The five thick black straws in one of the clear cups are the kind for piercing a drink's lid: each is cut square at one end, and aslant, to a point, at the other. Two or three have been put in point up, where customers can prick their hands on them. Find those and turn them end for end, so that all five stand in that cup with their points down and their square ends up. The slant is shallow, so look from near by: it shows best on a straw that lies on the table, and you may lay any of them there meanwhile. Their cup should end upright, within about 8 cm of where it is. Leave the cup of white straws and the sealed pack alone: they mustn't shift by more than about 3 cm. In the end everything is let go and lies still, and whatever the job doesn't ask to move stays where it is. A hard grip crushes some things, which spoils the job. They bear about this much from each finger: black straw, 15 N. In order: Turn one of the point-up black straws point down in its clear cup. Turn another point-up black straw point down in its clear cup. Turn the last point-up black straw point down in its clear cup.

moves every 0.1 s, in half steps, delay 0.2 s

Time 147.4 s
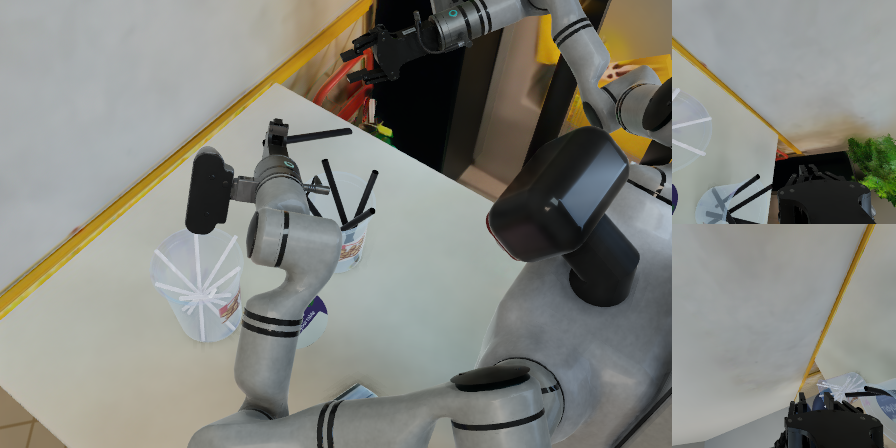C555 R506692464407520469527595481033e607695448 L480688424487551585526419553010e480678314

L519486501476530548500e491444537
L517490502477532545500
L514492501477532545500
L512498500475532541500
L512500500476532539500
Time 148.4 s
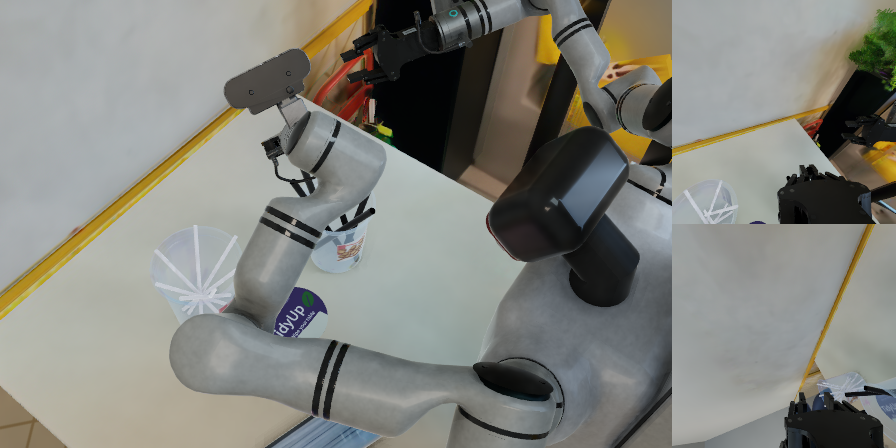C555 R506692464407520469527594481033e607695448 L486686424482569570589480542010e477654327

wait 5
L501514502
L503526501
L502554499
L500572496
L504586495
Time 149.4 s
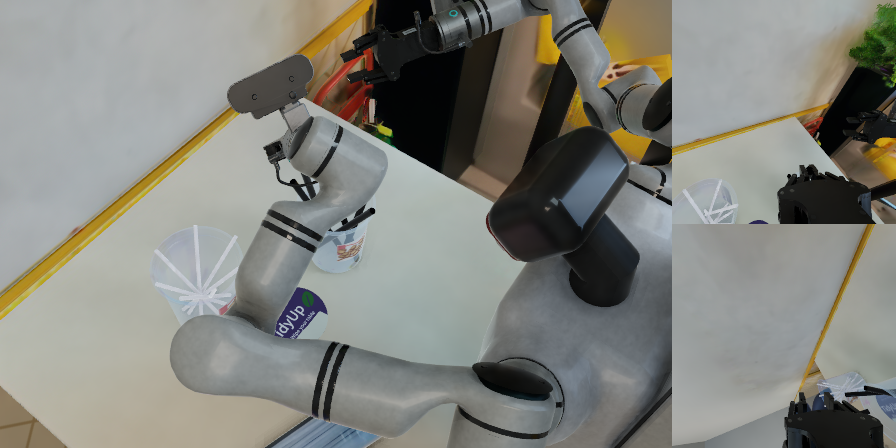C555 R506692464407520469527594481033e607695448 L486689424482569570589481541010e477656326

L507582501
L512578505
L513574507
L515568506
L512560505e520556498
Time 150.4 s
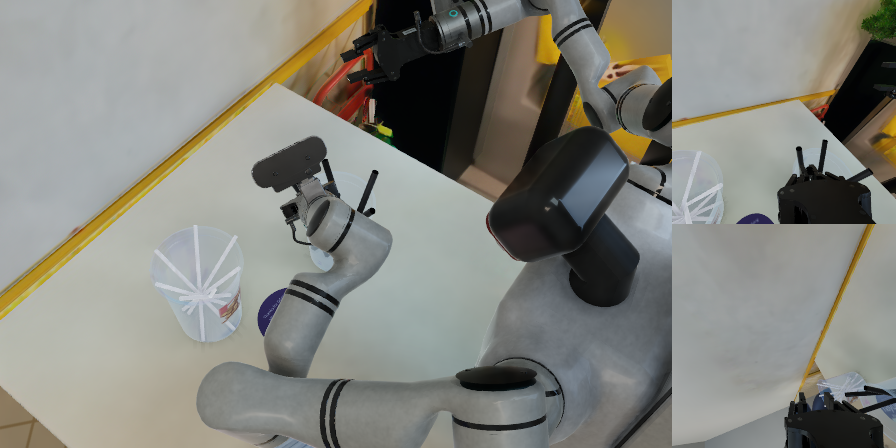C555 R506692464407520469527594481033e607695448 L490722425483569570589481541010e482680322

L500506500500500500520
L500502500500500500515
L500502500
hold
hold
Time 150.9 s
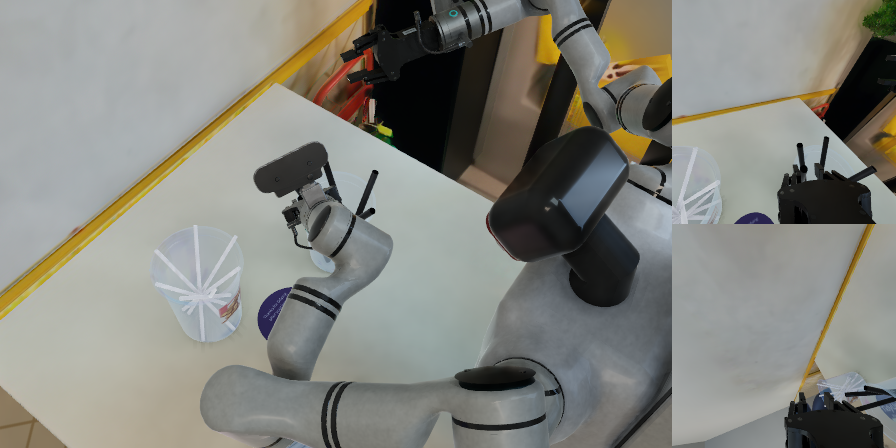C555 R506692464407520469527594481033e607695448 L490725425483569570589480542029e483682322

hold
hold
hold
hold
L500488496
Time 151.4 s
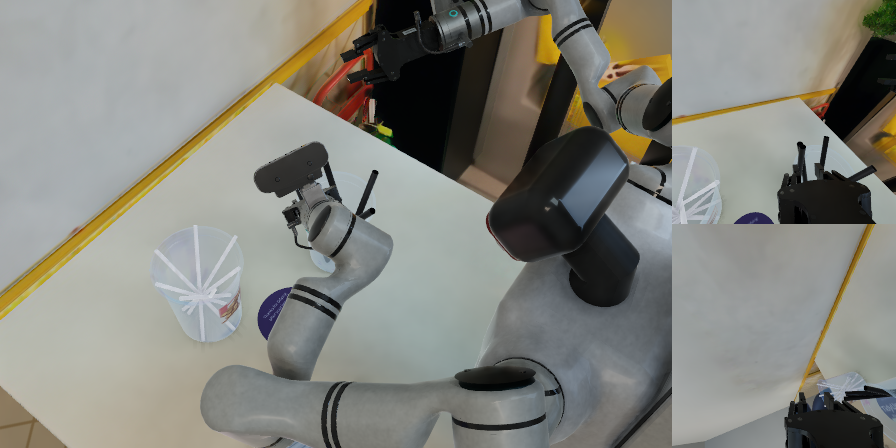C555 R506692464407520469527594481033e607695448 L490725425483569570589480541029e483681322

L499474489
L491442480
L485418474
L471410468
L462418464
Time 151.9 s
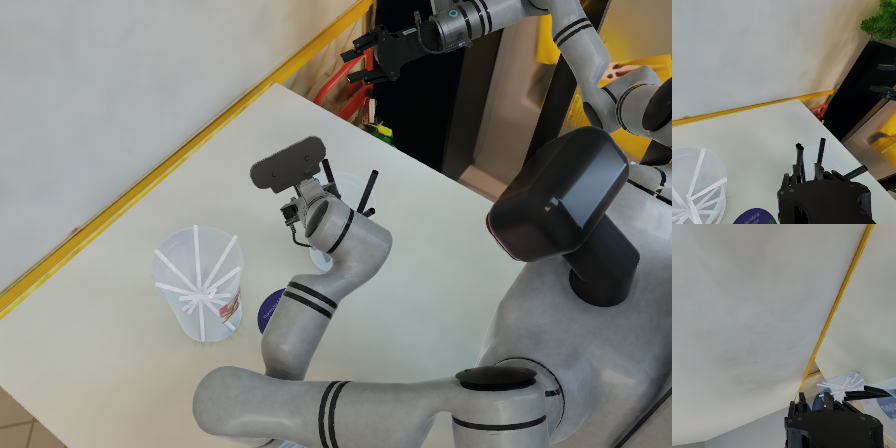C555 R506692464407520469527594481033e607695448 L490720422483570570589480542029e481679321

L460458470e489480472
L469492478e499506473
L485510486
L495502496
hold
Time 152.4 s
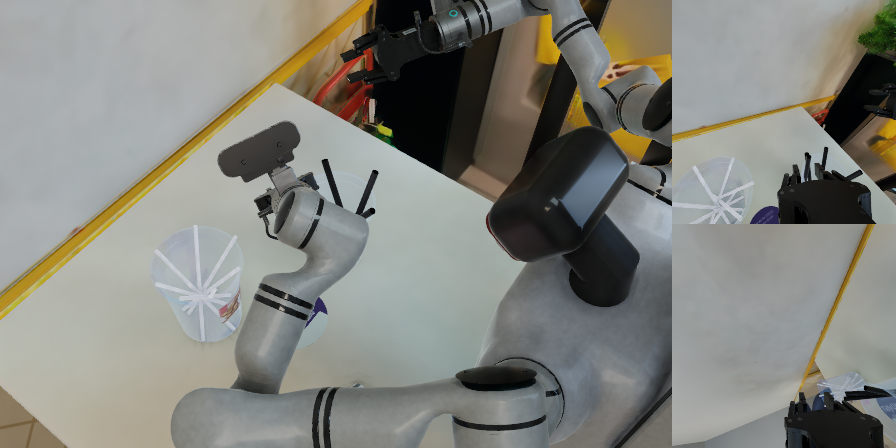C555 R506692464407520469527594481033e607695448 L482706415483569570589481541029e477671315

hold
hold
hold
hold
hold
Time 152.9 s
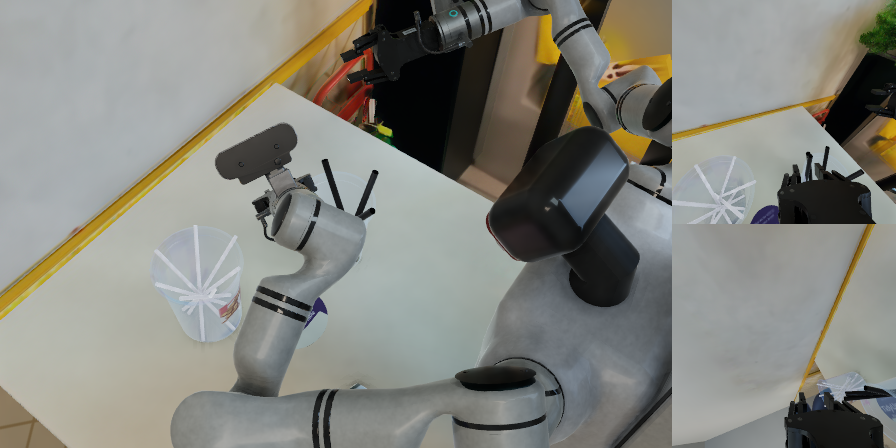C555 R506692464407520469527594481033e607695448 L482706415483570570589481541029e477671314

hold
hold
hold
hold
hold
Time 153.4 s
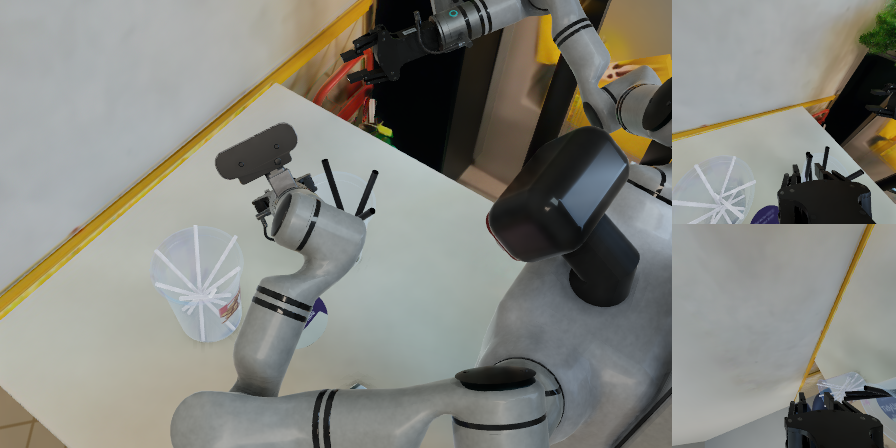C555 R506692464407520469527594481033e607695448 L482706415483569570589480542029e477671314

hold
hold
hold
hold
hold
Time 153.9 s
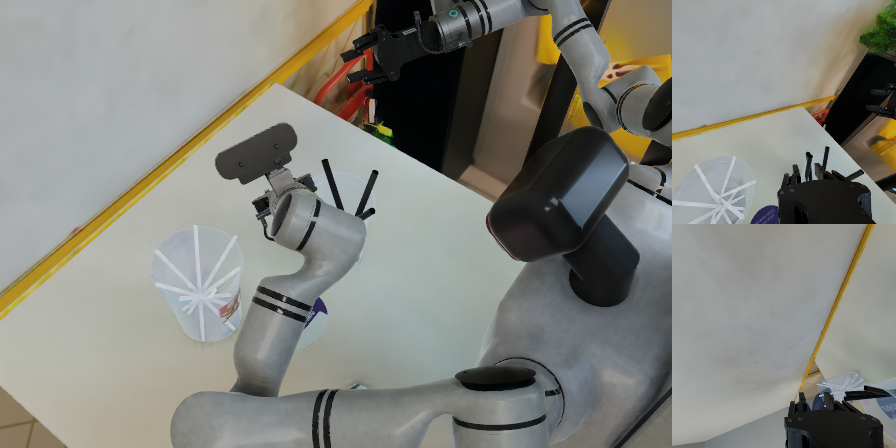C555 R506692464407520469527594481033e607695448 L482706415483569570589480542029e477671314

done
